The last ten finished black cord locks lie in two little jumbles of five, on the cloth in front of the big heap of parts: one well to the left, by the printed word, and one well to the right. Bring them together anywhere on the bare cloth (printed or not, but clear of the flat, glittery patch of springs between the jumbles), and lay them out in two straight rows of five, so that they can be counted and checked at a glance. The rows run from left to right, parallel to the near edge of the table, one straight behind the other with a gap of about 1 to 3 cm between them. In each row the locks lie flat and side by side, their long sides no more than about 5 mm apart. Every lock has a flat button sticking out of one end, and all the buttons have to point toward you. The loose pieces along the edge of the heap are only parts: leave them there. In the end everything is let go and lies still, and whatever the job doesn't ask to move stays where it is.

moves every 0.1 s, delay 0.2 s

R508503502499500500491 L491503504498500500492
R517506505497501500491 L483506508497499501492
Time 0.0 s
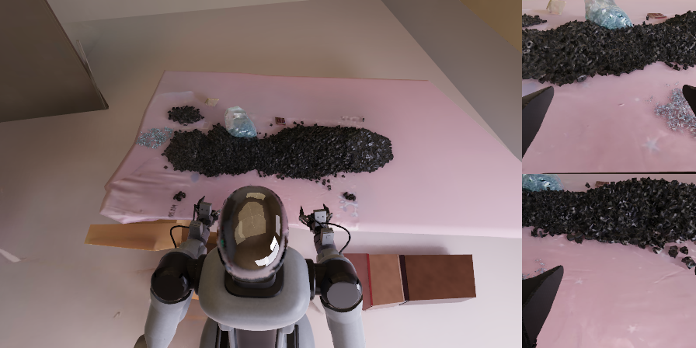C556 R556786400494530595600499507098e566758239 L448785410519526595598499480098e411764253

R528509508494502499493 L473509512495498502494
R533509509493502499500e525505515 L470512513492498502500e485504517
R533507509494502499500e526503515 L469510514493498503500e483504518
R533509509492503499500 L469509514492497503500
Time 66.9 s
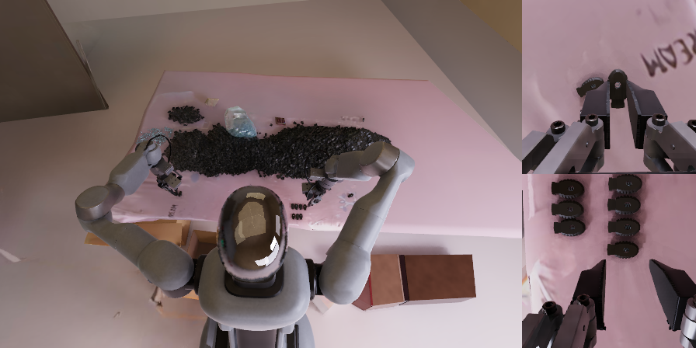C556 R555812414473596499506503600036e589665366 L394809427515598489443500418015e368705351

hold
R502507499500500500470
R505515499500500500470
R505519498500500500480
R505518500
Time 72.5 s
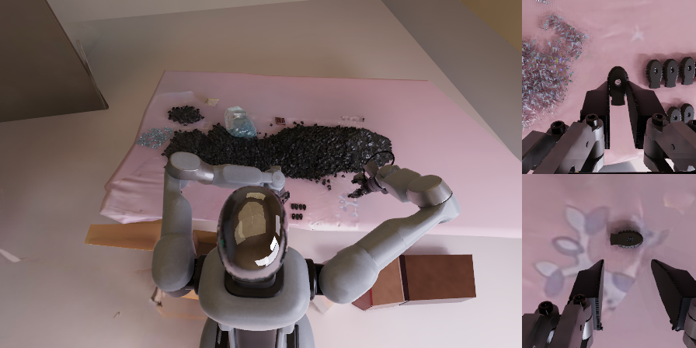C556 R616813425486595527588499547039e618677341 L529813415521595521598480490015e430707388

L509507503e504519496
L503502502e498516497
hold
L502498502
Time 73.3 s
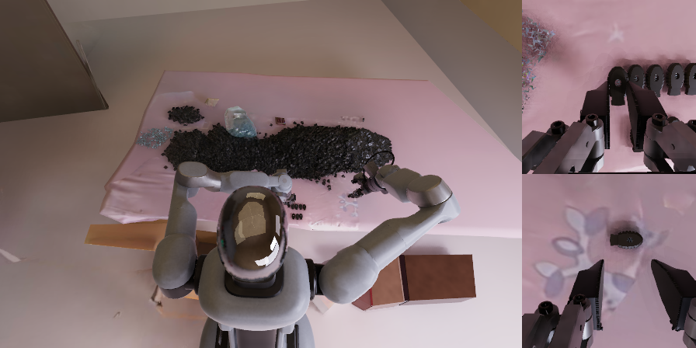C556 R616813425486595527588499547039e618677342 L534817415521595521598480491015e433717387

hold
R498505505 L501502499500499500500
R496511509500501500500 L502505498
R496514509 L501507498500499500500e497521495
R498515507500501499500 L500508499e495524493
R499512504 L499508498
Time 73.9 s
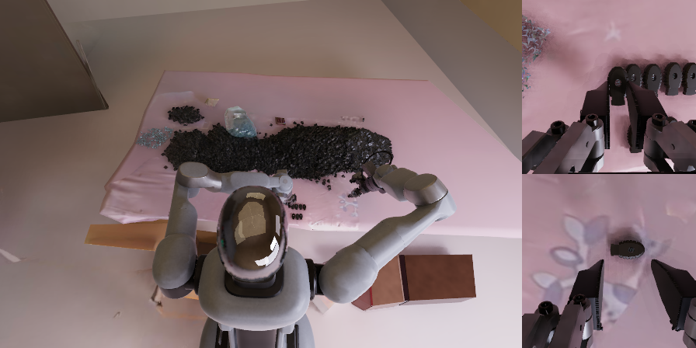C556 R614816427486595527588500547039e617679345 L535818415521595522598480491015e434719386

R499509502 L499505501
R500506502 L499502502
R500505502 L499502500e497510496
R500502501500500500483 L499501500500499500514e497510496
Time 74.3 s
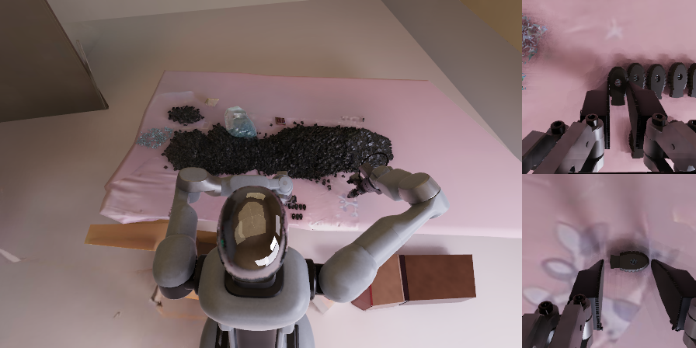C556 R614820429487595527589499546039e615682347 L535820415522595522598480492015e433724385

R501500500500500500483 L498502499500499500506
R501500499500500500488
R501500499500500500494
R500500499500500500494
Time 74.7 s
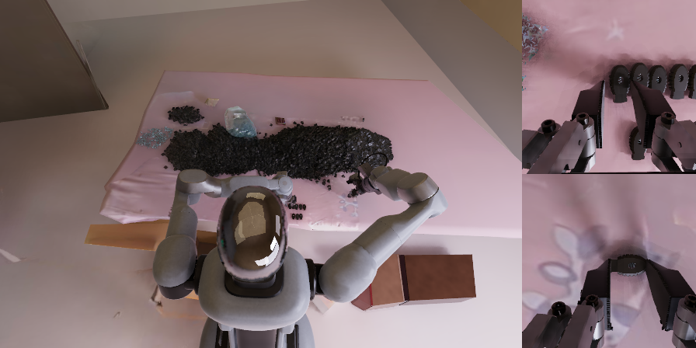C556 R614821429487595528589499546028e615683348 L535820415522595522598480493022e433726384

R500500499500500500494
R501500499500500500504
L499499500
R500499500 L499497499
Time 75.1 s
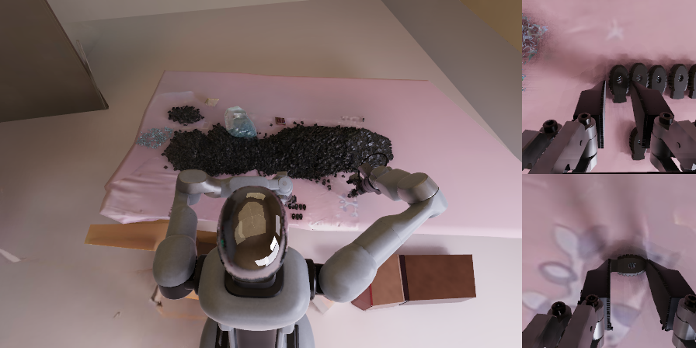C556 R614821429487595528589499546028e615683348 L535820415522595522598480493021e432726384

R500492500 L499492498
R500486499 L499488498
R501478498 L499483498e492502499
R501474496 L498481497e491503498
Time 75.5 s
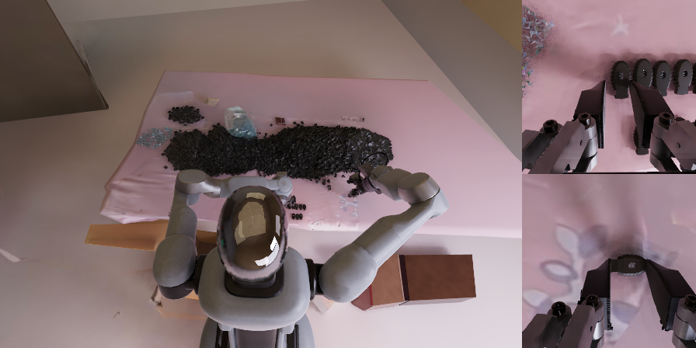C556 R614817429487595528589498546028e616680346 L533817414521595522598481493021e431726384

R501477496 L500484496
R500482497e505491488 L501487497
R499492497 L501492499
R498497500 L502496500
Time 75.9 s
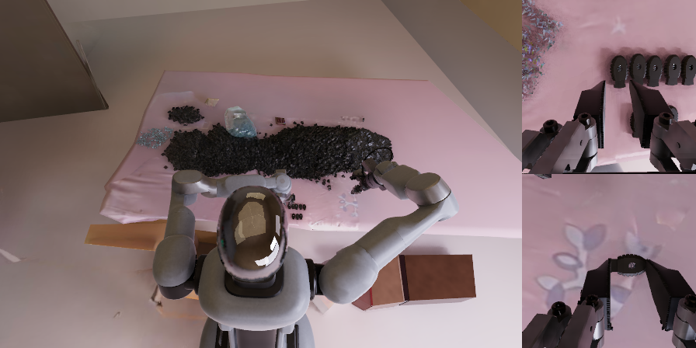C556 R615809427487595528589498546028e618676342 L532813413521595522598480493021e429726384

L502498500
L501498500
L501498500
L502498500
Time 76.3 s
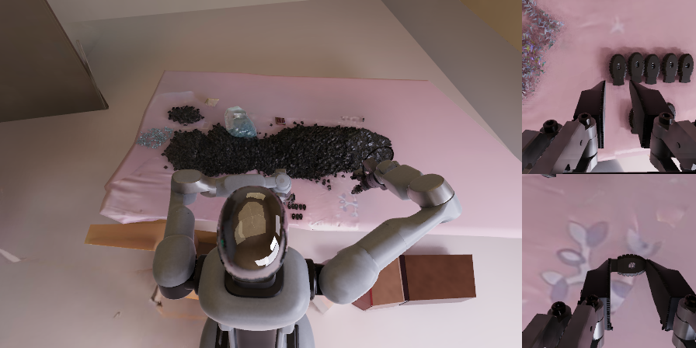C556 R615808427487595528589499546028e618675341 L532812413521595522598480493021e428725384

L501498501
hold
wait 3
R491497497500497500500 L491497502500500500519
R482495493500495501500 L481494504500500500519
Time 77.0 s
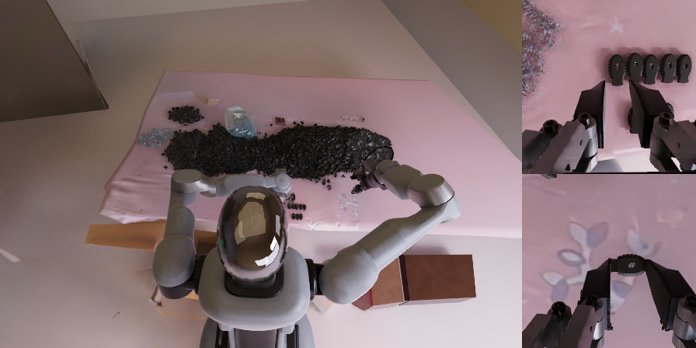C556 R615808427487595528589499546029e618675341 L532812413521595522598480493021e427725384

R466495487500487501500 L464491508501495500514
R456496482500481501500 L453489509501490501500
R446498478500475502500 L444491509501486502500
R444500478500471503500 L442492510502483502500e458501486
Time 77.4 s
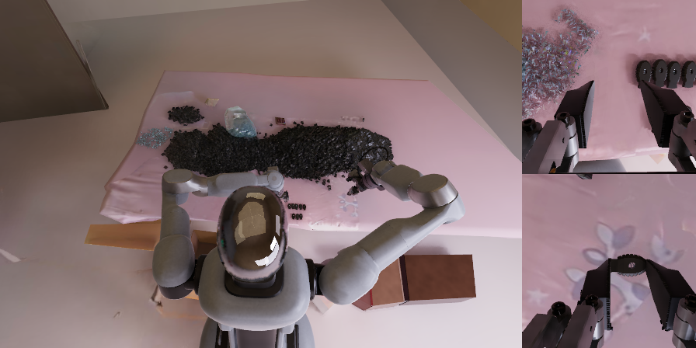C556 R603806423482595525580499560029e618672340 L518809416518595525598481500040e417723382

R446502477500471503500e498499504 L439496510502481503500e460502485
R449503479500471502500e497502506 L439499509502479503500
R445504479500471503500 L439500510502477504500
R443506478500471503500 L438501511502477504500
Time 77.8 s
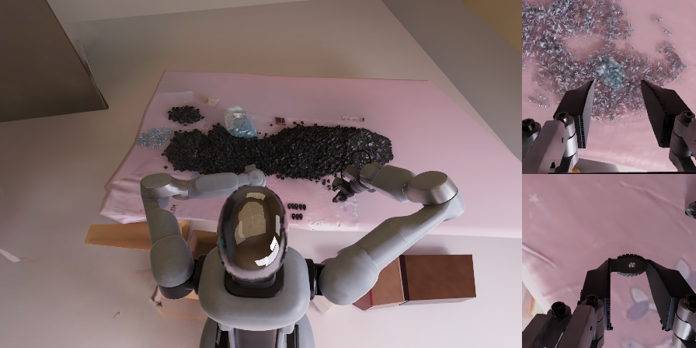C556 R583806414471594516548500588029e616670342 L493806420507595531595484528040e401722376

R447510478499475502500 L439501511501476504500
R452513479499479501500 L437501511501475505500e478488490
R461515484499487501500e493512515 L438500512501474505500e481485492
R468517486499493501500e497515510 L434500514500474505500
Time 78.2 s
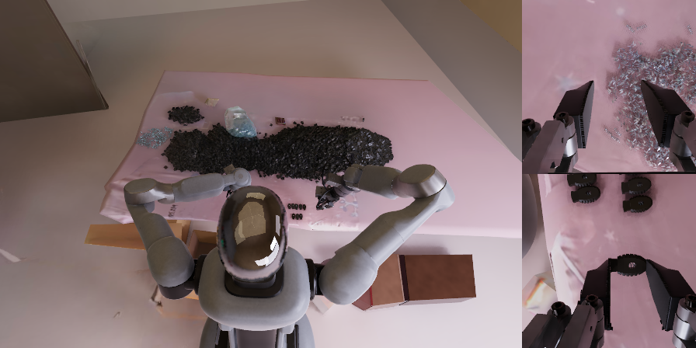C556 R562810405465593504514501599029e612671348 L467806424490594532580489559040e391720371

R478517490 L434501514499474505500
R484515492 L434502514499474505500
R492509496 L436502514500476505500
R496504498 L434504514499477505500
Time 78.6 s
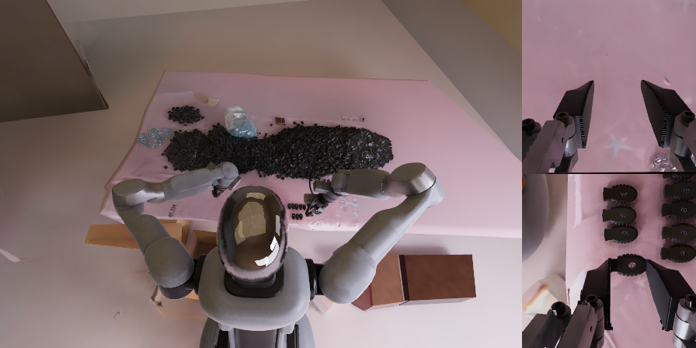C556 R553816401464593502508501600029e610675352 L441807428472593524554494584040e385717367

L436508513498479504500
L437510514499480503500
L446513510499484503500
L454513509499488502500
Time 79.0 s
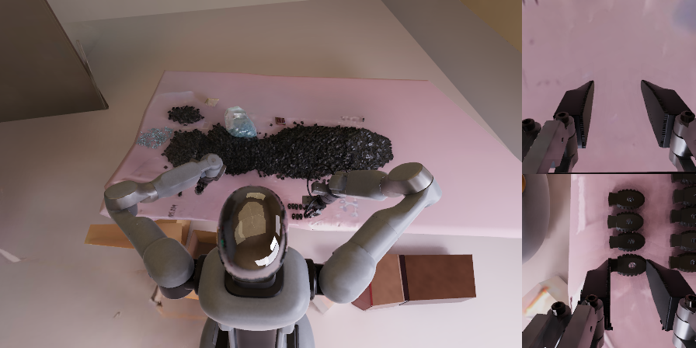C556 R552817401464593501507502600029e609676353 L416809432462592512527498596040e381716363

L467511506499492501500
L473509505499494502500
L487505502
L496503501
